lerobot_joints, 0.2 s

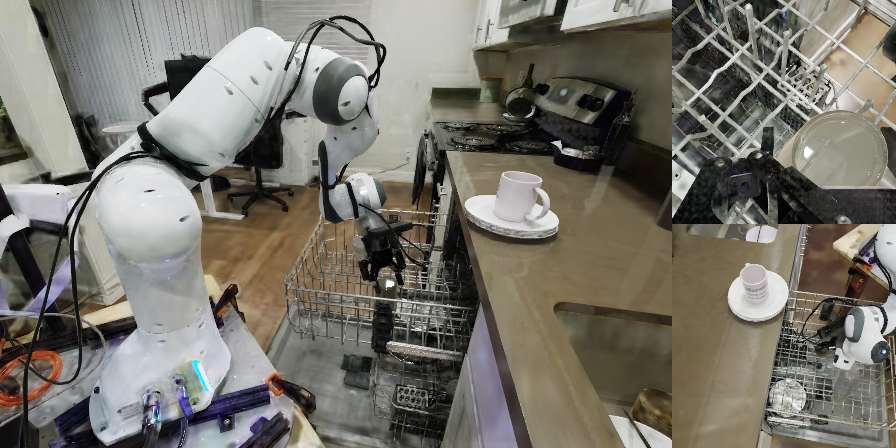R joints 1 50 15 -104 -57 121 -25, 548 30 -19, -8 -60 -80, -99 13 1, 78. Camera -31 -491 580, 53 72 -45, 81 -59 0
{"j1.pos": 1.0, "j2.pos": 50.2, "j3.pos": 14.8, "j4.pos": -104.1, "j5.pos": -57.1, "j6.pos": 121.1, "j7.pos": -24.8, "grip.pos": 88}

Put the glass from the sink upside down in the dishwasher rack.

{"j1.pos": 0.9, "j2.pos": 50.1, "j3.pos": 15.0, "j4.pos": -104.2, "j5.pos": -56.5, "j6.pos": 121.1, "j7.pos": -25.4, "grip.pos": 88}
